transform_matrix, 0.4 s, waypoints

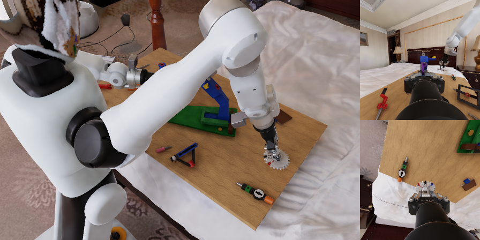R 512 -413 193, 32 -31 -90, 81 59 8, 30. L 516 23 280, 54 -84 -1, -84 -54 0, 8. Camera -198 -616 1003, 52 49 -70, 69 -72 0
right matrix: -0.499 0.806 0.317 0.512 0.748 0.586 -0.312 -0.413 -0.438 0.081 -0.896 0.193; gripper: 0.030
left matrix: 0.007 -0.842 0.540 0.516 -0.008 -0.540 -0.842 0.023 1.000 0.002 -0.011 0.280; gripper: 0.008

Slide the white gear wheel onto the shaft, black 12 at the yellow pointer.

right matrix: -0.734 0.525 0.431 0.531 0.588 0.809 0.016 -0.331 -0.340 0.266 -0.902 0.251; gripper: 0.000
left matrix: 0.008 -0.842 0.540 0.516 -0.008 -0.540 -0.842 0.023 1.000 0.002 -0.011 0.280; gripper: 0.000
